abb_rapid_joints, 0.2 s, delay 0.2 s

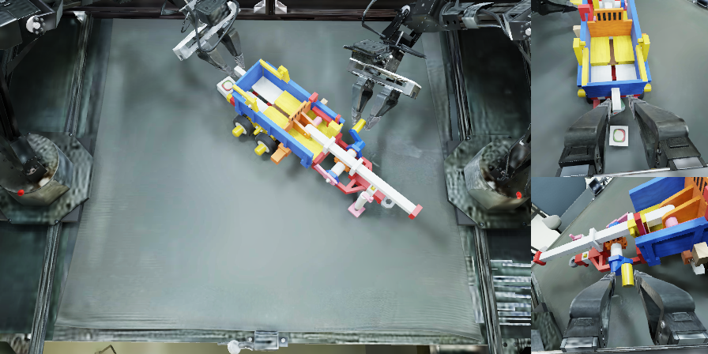R joints -54 13 34 53 85 -115, 94 -185 105, -78 41 -47, 60 69 -40, 22. L joints 50 18 10 -57 73 114, 201 69 129, -54 -60 -59, -74 67 0, 21. Camera -362 5 993, 35 0 -93, 1 -100 0
T_ROB_R: MoveAbsJ [-54.1,12.9,34.1,53.4,85.2,-115.1], vmax, fine, tool0;
T_ROB_R: g_MoveTo 21.7;
T_ROB_L: MoveAbsJ [49.7,18.5,9.9,-57.2,73.3,114.4], vmax, fine, tool0;
T_ROB_L: g_MoveTo 21.4;

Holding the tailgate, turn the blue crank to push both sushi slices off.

T_ROB_R: MoveAbsJ [-58.1,7.5,32.7,51.3,88.5,-110.4], vmax, fine, tool0;
T_ROB_R: g_MoveTo 21.6;
T_ROB_L: MoveAbsJ [52.5,10.7,14.4,-55.4,73.9,110.3], vmax, fine, tool0;
T_ROB_L: g_MoveTo 21.0;
